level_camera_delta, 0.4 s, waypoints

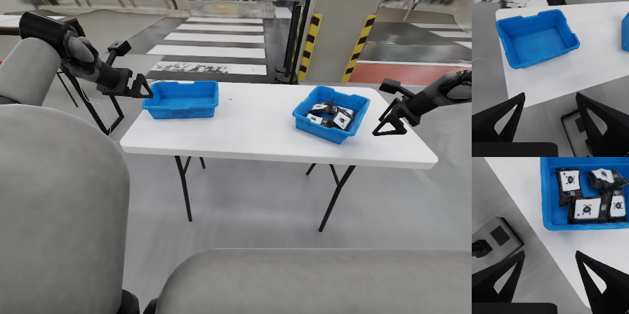R 461 364 496, -36 88 30, 62 -1 78, 89. L -301 291 556, 30 76 58, 93 -11 -34, 89. Base. Camera 501, 0 72 70, 100 -1 0

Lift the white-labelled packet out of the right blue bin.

R499500500501500500500 L500501499500500500500 B519494503
